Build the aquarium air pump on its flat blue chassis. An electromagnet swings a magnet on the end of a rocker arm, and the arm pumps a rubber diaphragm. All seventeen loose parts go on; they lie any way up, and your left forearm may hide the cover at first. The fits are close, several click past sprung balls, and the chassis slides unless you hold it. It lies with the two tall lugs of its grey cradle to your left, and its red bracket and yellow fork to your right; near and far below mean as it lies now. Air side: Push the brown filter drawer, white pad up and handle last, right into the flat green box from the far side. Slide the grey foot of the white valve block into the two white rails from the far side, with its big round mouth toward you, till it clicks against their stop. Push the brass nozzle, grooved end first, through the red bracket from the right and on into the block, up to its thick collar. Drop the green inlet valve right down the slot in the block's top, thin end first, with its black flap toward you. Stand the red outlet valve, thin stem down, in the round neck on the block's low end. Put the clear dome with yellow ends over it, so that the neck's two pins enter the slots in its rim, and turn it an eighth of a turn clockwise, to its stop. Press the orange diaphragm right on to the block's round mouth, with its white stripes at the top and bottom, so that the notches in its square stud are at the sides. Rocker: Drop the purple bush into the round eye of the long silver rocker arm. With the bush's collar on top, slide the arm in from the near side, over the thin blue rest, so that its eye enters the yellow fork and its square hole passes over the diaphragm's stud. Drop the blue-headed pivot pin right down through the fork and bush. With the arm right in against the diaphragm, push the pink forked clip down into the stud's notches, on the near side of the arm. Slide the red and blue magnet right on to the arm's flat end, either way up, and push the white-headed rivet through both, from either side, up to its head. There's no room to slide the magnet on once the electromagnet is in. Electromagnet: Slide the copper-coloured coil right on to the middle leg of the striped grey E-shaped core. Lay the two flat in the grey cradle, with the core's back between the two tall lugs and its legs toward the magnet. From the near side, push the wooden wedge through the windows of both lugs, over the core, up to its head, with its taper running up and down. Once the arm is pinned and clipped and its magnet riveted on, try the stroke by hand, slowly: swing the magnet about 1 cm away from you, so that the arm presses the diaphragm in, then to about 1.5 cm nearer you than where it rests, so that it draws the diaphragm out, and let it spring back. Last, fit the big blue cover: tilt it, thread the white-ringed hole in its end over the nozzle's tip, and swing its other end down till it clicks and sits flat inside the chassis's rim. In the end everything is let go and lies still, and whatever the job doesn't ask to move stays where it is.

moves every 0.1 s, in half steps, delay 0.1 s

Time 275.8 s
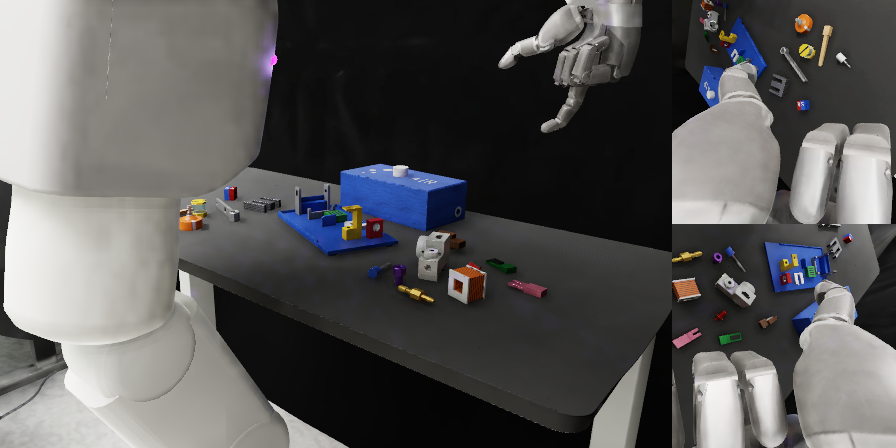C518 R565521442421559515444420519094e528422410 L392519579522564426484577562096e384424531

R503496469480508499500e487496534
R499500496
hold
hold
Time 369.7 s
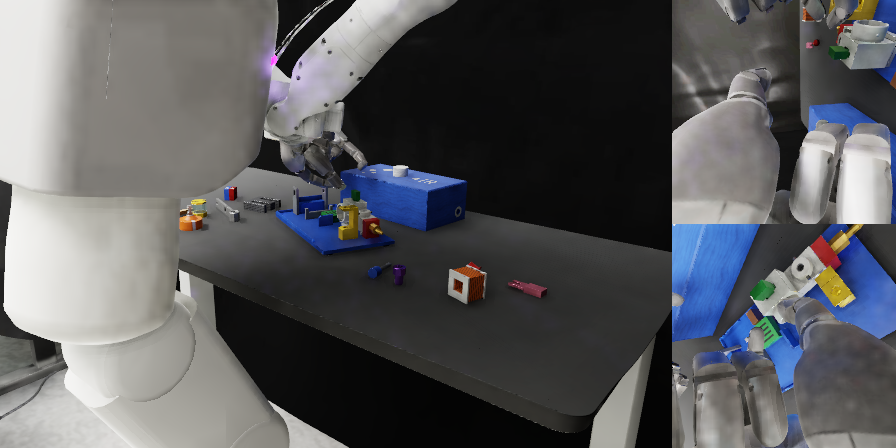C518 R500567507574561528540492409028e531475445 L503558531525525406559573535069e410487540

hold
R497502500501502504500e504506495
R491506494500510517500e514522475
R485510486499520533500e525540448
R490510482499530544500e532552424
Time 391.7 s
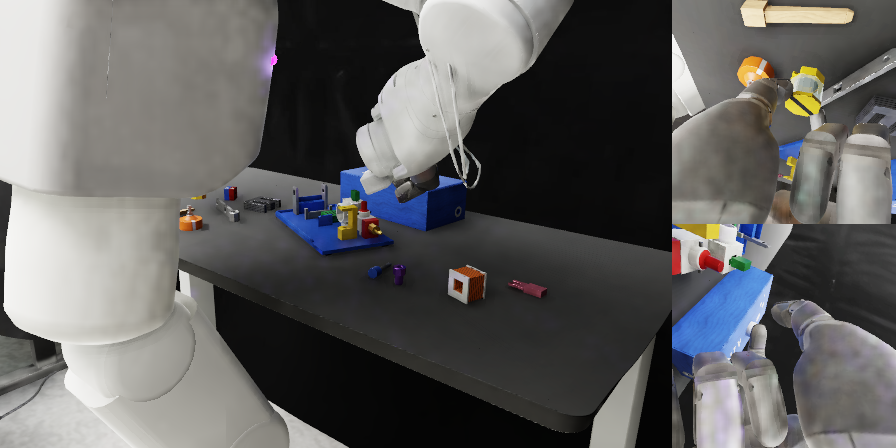C518 R520558492451540578416454471017e532496376 L425574540506598484595499530028e370455541

R502512479490516514500e498496490
R501506492496506505500e498498497
hold
hold
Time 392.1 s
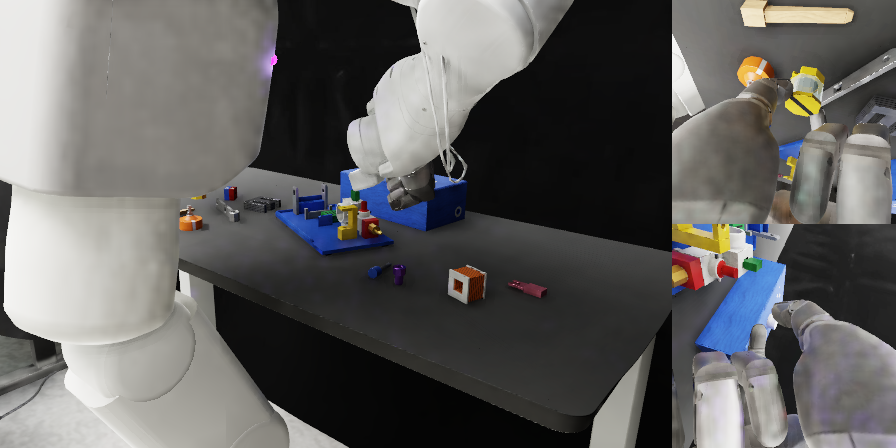C518 R520560490454540579417448479017e532495374 L425574540506598484595499530028e370455541

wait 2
L513496508501500502490e510496503
L552488525507498503490e535492507
L604476537513496501490e566488514
L649466532514496500490e594486515
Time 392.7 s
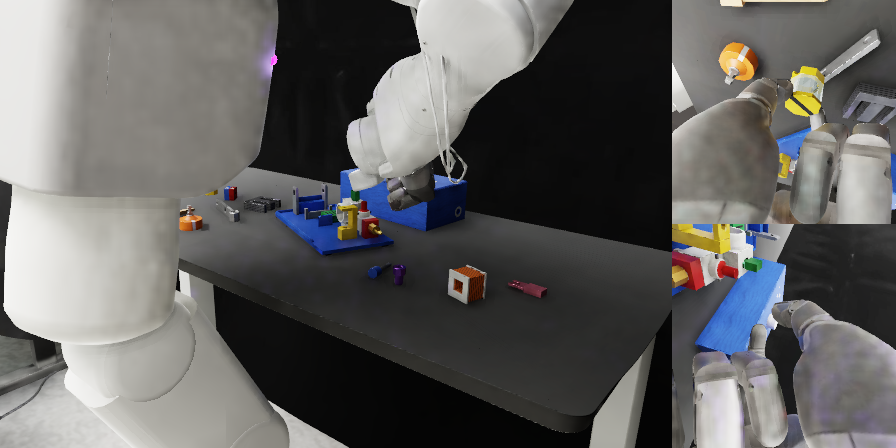C518 R520560489454540579417448478017e532495374 L434572544506599488595498532028e376454542

L686460504512496496490e616490509
L708458459507498495490e630496501
L707458408499500498490e636502488
L690458364493502500490e631508474
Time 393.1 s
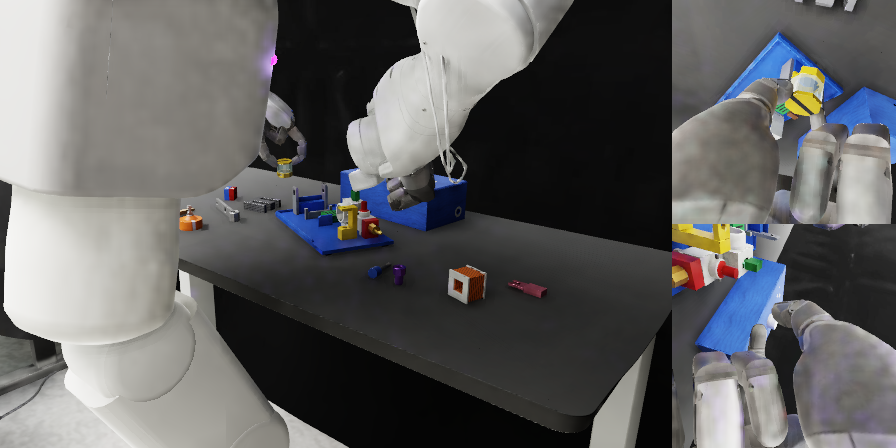C518 R520560489454540579417448478017e532495374 L477562541509599495593493536028e400452543

L660462338488504501490e618512466
L619470336487504502490e598514463
L577478363488504504490e573514468
L539486414492504503490e541510478
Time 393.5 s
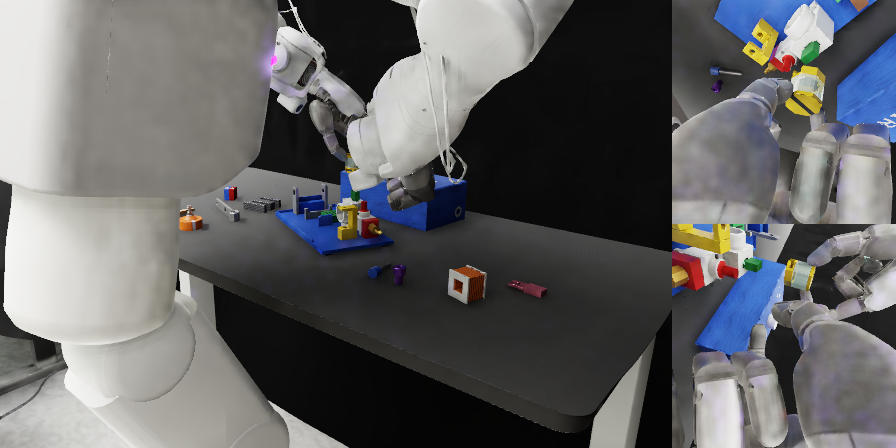C518 R520560489454540579417448478017e532495374 L509554508509599486593497535028e423454537

L511496468e514504492
L501502494
hold
hold
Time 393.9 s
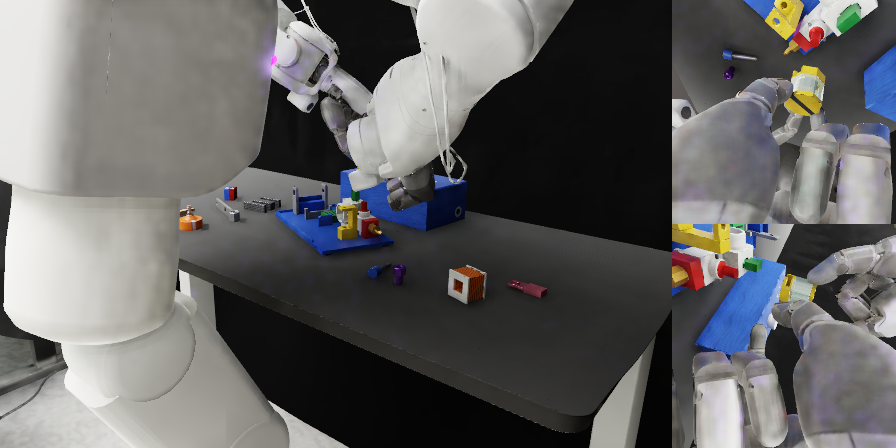C518 R520560489454540579417448478017e532495374 L512553501508598484594498534028e428456534

hold
L498526501e509512496
L498568501e530534487
L499572496e532536483
L499534491e516518491
L499506496
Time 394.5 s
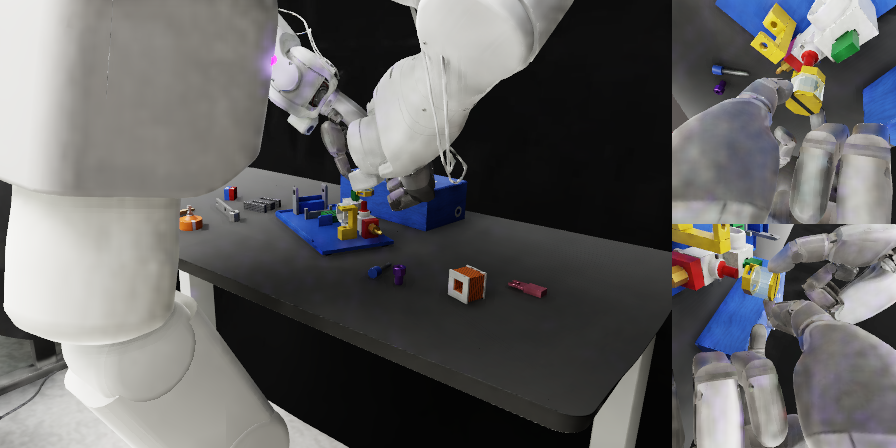C518 R520560489454540579417448478017e532495374 L512564501508598484594498534028e432460532

hold
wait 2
L499506498
L499510498
L497510500499502498490
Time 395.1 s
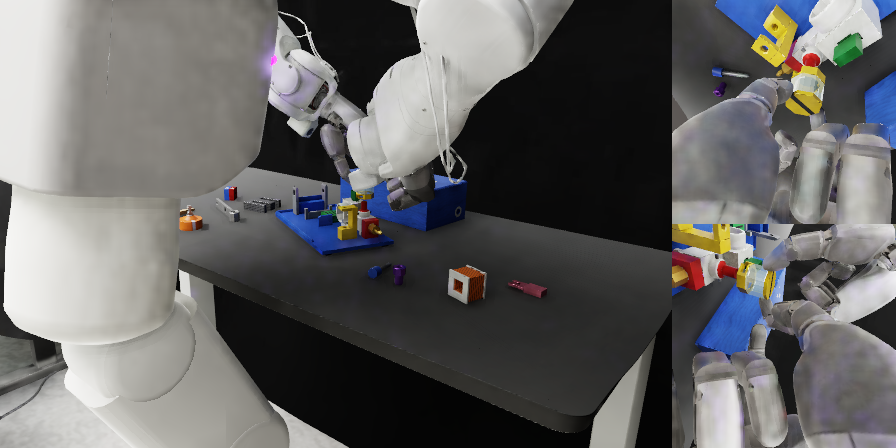C518 R520560489454540579417448478017e532495374 L512565501508598484594498534028e432461532

L497508500
L498508501
L500508500
L500506497
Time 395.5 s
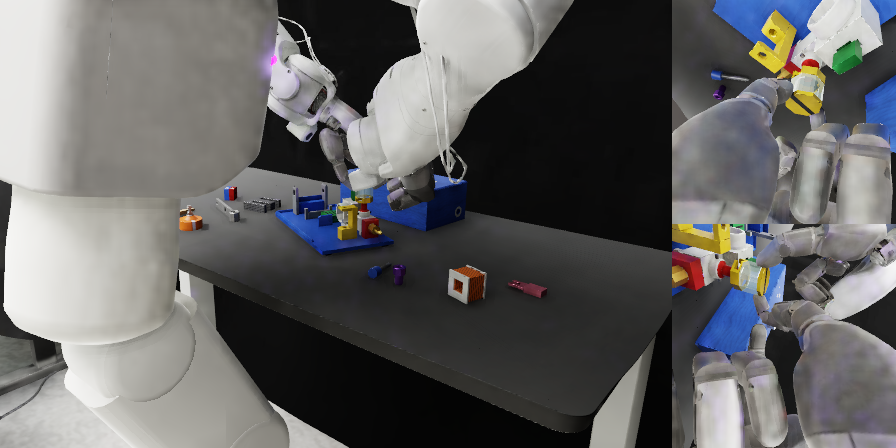C518 R520560489454540579417448478017e532495374 L511567501509598483594498534028e432463532

L499506498
L500506500e493512505
L500506500e493514505
L498508501
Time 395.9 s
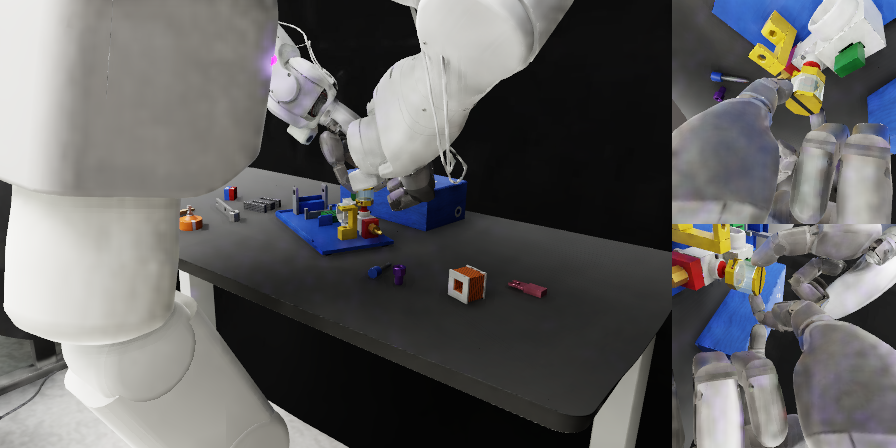C518 R520560489454540579417448478017e532495374 L511568501509598483594497533028e432465533

L500508500
L500506500
L500506500
L500506500
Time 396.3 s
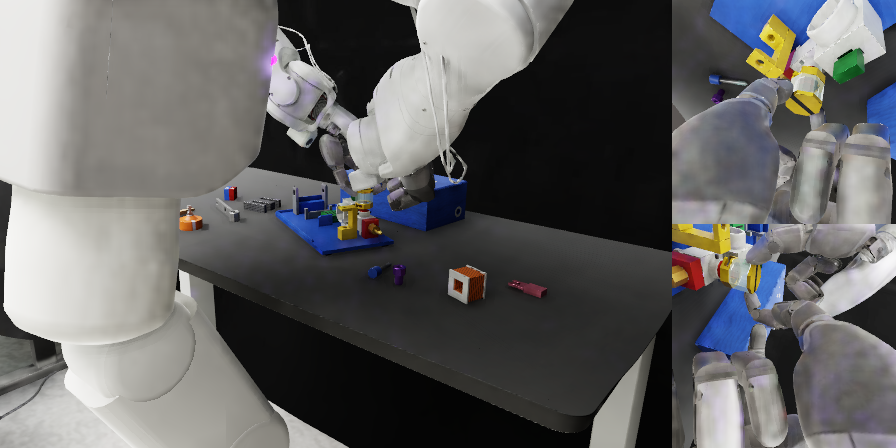C518 R520560489454540579417448478017e532495374 L511569501508598483594498534028e432466533

L500506500
L500504500
hold
hold
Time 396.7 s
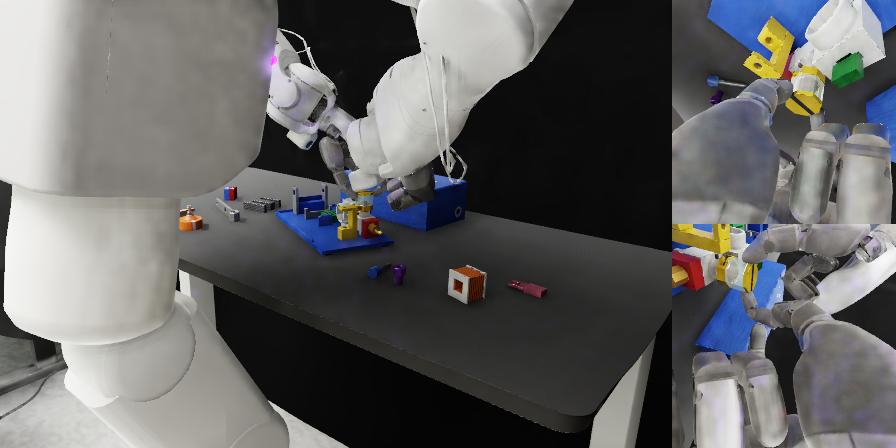C518 R520560489454540579417448478017e532495374 L511570501509598483594498534028e432467532

hold
L500504500
L500506500
L499504498
L500504500
L500506500
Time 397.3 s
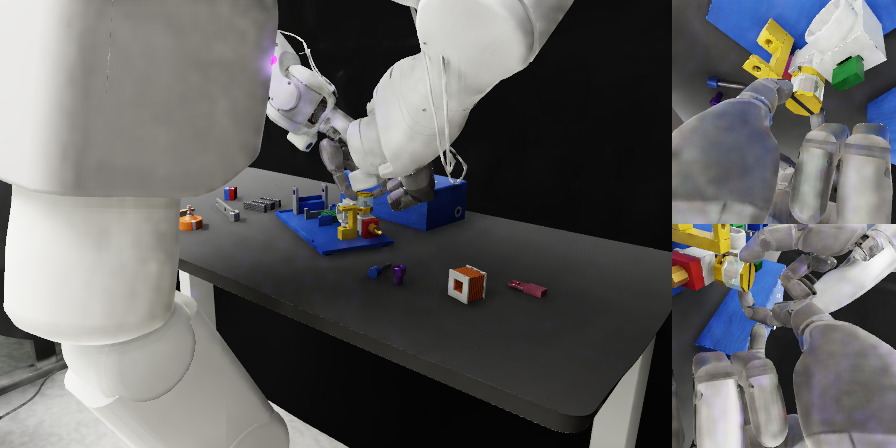C518 R520560489454540579417448478017e532495374 L511571501509598483594498534028e433467532

L499506498
L500506500
L500506500
L499506498
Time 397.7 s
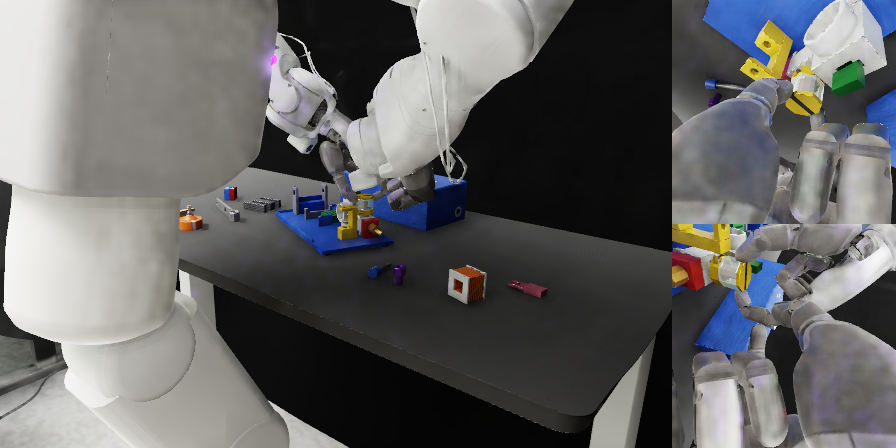C518 R520560489454540579417448478017e532495374 L511572501509598483594497534028e433468532

L500506500e493514505
L500506500e492514506
L498506501
hold
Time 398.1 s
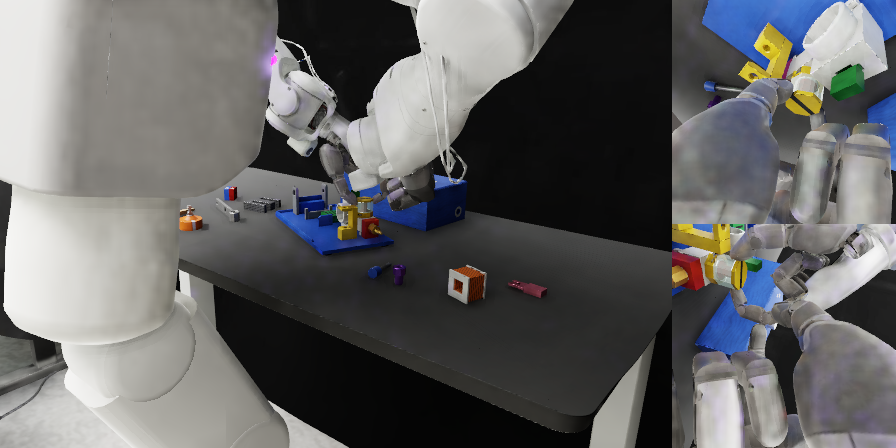C518 R520560489454540579417448478017e532495374 L511573501509598483594497533028e432470533

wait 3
R502500496 L498502501501504502490
R504500492 L498502501501508502490
R503500490 L498502501500506500490
R501498492 L498502501500504500490
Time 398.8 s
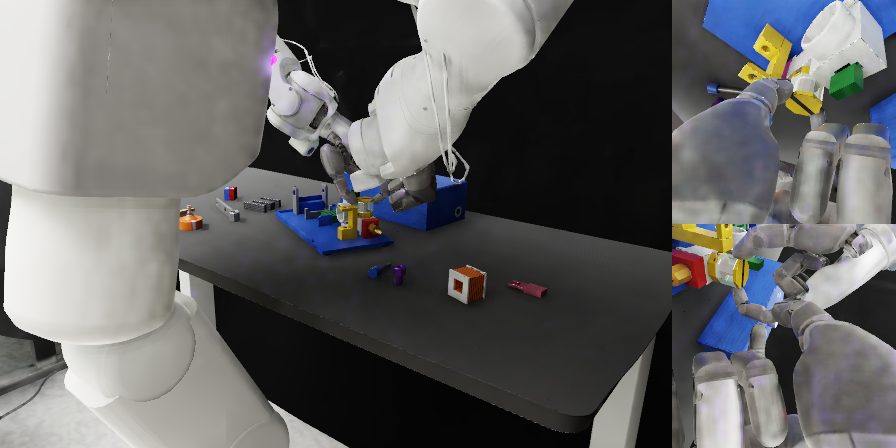C518 R521560488454540579417448479018e532494373 L512573501508598483595497530028e432470532

R503498493 L498502501501506502490
R503500493 L498500501501506502490
R503500493
R501500494 L498502501500504500490
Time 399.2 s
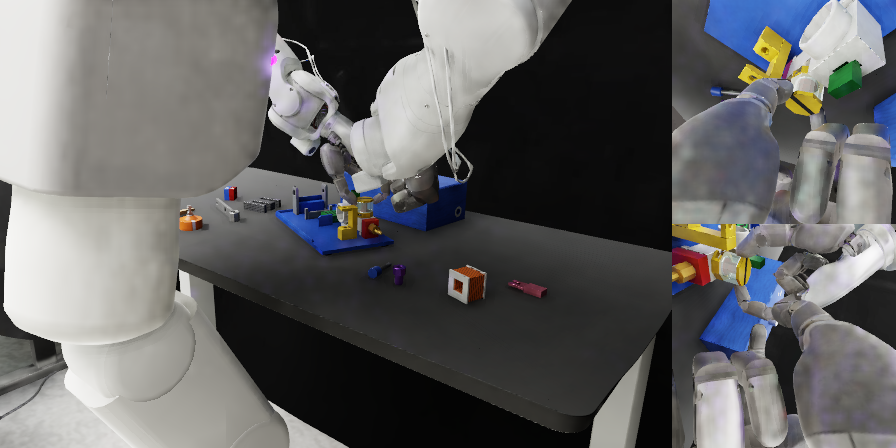C518 R521560487454540579417448479018e532493372 L512573501507598483596498526028e432470532

R501500494 L498502501500506500490e493508505
R502500496 Le492508506
R502500496 L498502501498504501490
R503500493 L498500501498506501490
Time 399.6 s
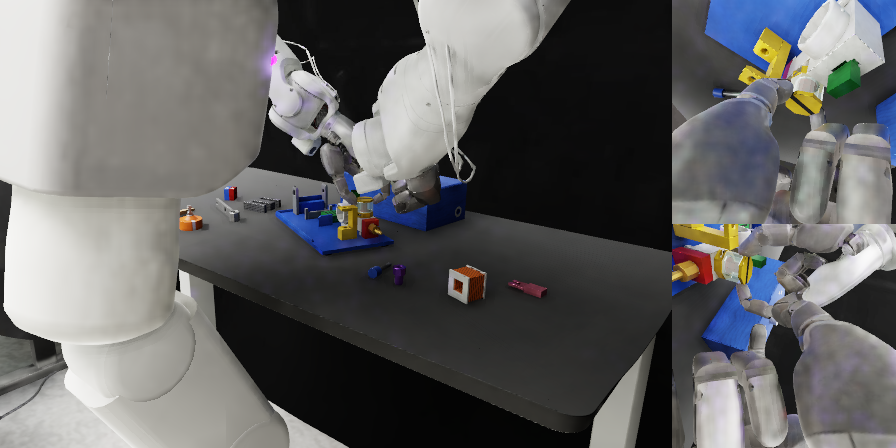C518 R522560486454540579417448479018e532492372 L512573501507598482597497524028e431471533

R503500493 L497500500501506502490
R501498494 L499502498501506502490
R501498494 L500502500500506500490
R502500496
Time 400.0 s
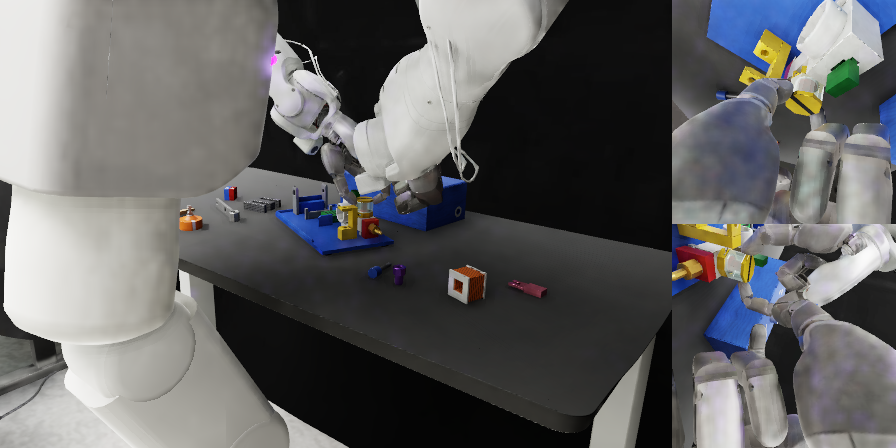C518 R522560484454540579417448479018e532492371 L512573501506598482598498520028e432471533

L498500501500510500490
L498500501500516500490
L500500500500514500490
L500500500500514500490
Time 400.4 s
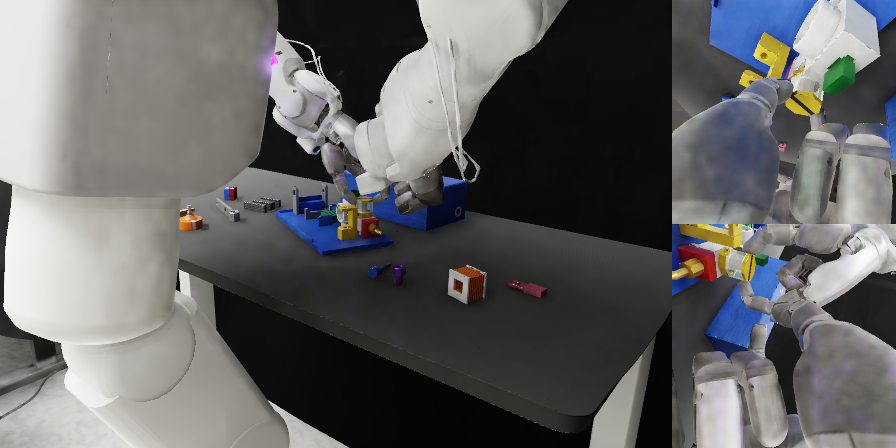C518 R523560484454540579417448479018e531491370 L511573501505598482599498513028e432471533

L498502501500516500490
L498502501500516500490e497510502
L498500501500514500490e495510503
L498502501498514501490
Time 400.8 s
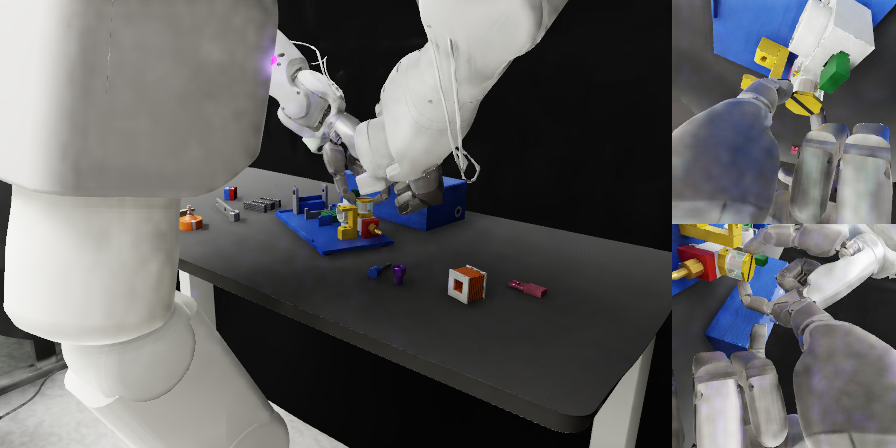C518 R522560484454540579417448479018e531491370 L511573501503598482600497502028e432472532

L498502501500514503490
L497500500501514502490
L497500500500516500490
L498502501500516500490
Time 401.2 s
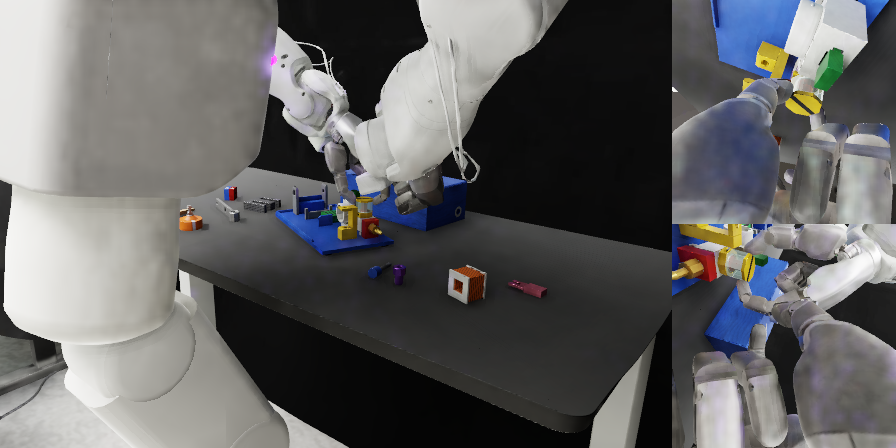C518 R522560484454540579417448479018e531491370 L511573501501598481600498491027e433472532

L500502500500514500490
L497500500500514500490
L498500501500514500490
L498502501500516500490e497514500
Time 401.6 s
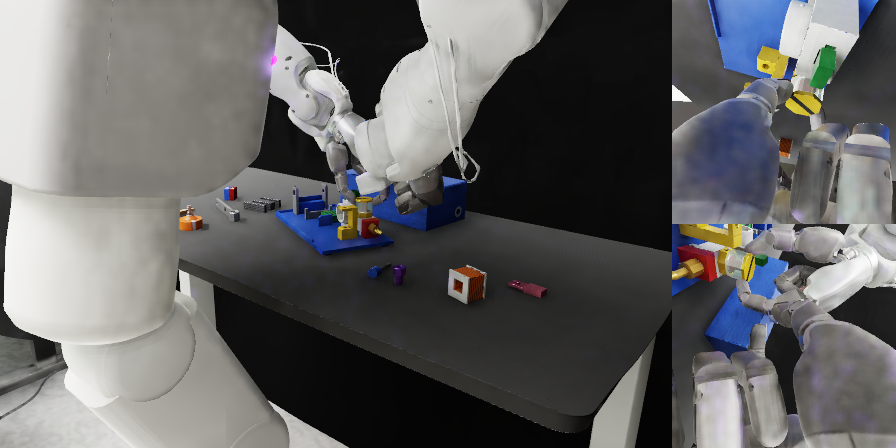C518 R522560484454540579417448479018e531491370 L511573501499598481598497482027e434473531

L498502501500516500490e497514500
L498502501500514503490
L498502501501514502490
L498502501500514500490
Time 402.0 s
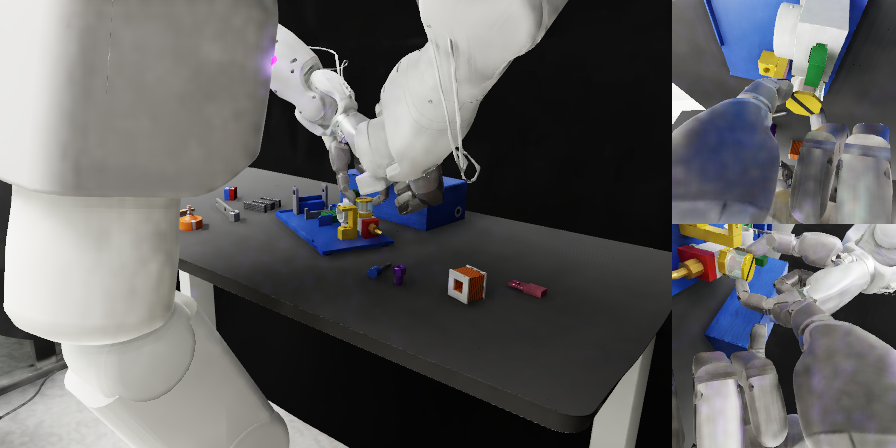C518 R522560484454540579417448479018e531491370 L512573501497598481596498472027e435475530

L498502501500514500490
L498502501500512500490
L497500500500508500490
hold
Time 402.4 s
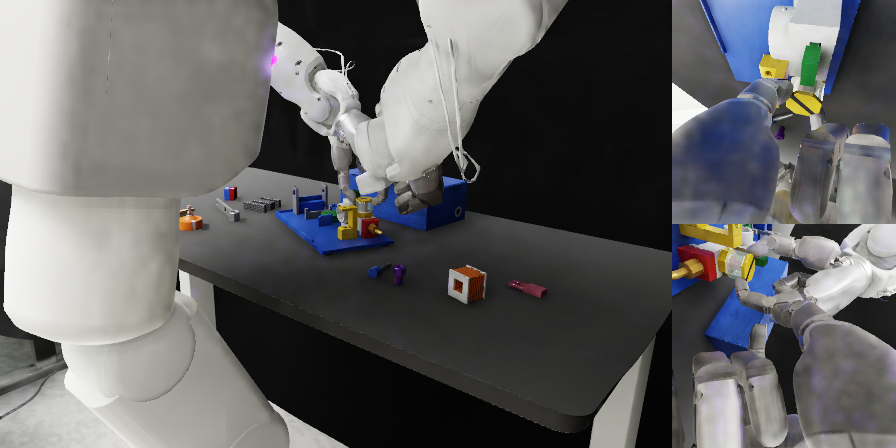C518 R522560484454540579417448479018e531491370 L512573501496598481593497464027e436476529

hold
hold
L498502501501502502516
L498502501501502502516
L497502500500500500513
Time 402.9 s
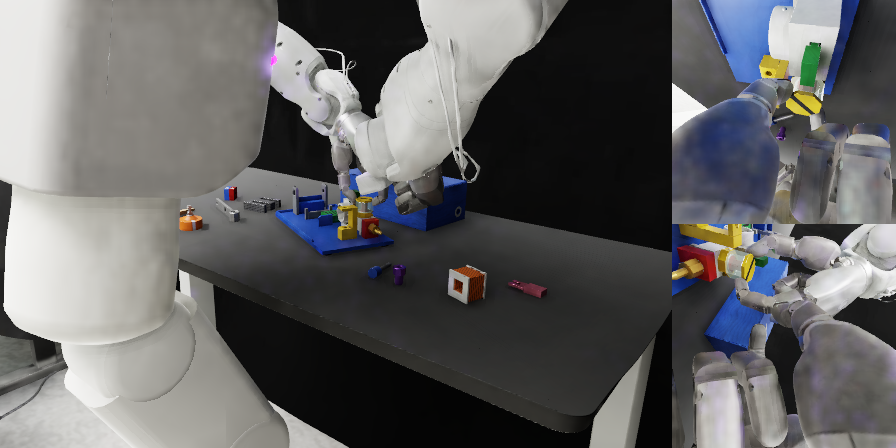C518 R522560484454540579417448479018e531491370 L512573501495598482593498463032e436476529

hold
hold
hold
hold
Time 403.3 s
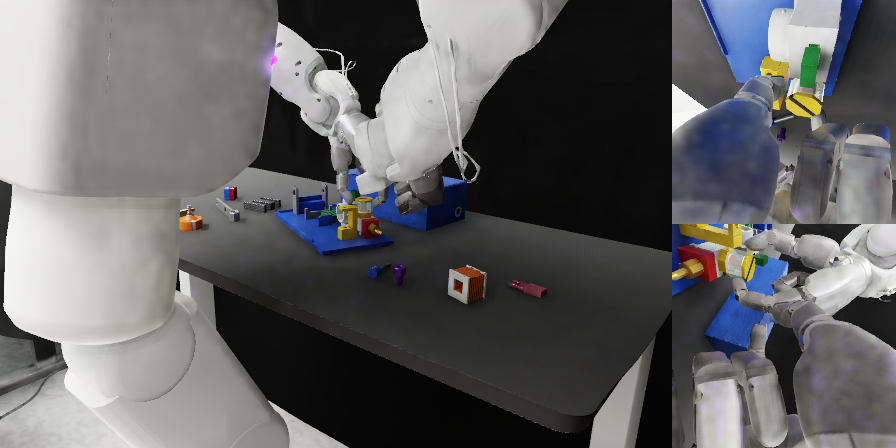C518 R522560484454540579417448479018e531491370 L511574501495598482593498463038e436476529

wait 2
L501492502
L501486502
L500480503
L501474504
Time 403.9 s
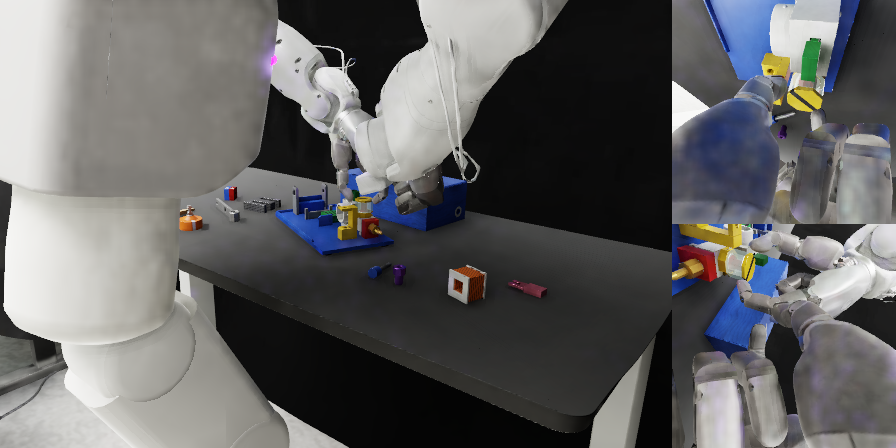C518 R522560484454540579417448479018e531491370 L511572501495598482593497463038e436474530

L502472506
L501476504
L500476503500500500485
L501472502500500500485
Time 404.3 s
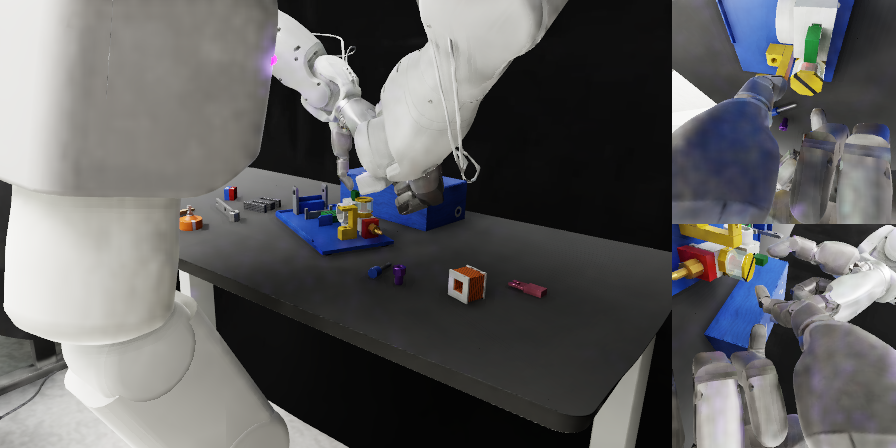C518 R522560484454540579417448479018e531491370 L511566502495598482593497463034e434470531

L502476503501500502495
L500490503e492500506
Le492506506
hold
